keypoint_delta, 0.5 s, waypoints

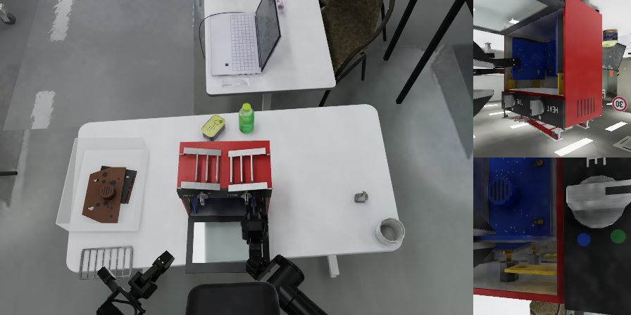R 28 1188 436, -1 14 99, 100 1 1, 6. L -229 1135 244, 64 0 77, 0 -100 0, 23. Camera 1329, -2 89 45, 100 2 0

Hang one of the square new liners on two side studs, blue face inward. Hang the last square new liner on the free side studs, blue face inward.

R501501500506501500494501500 L499501500500495501500504501
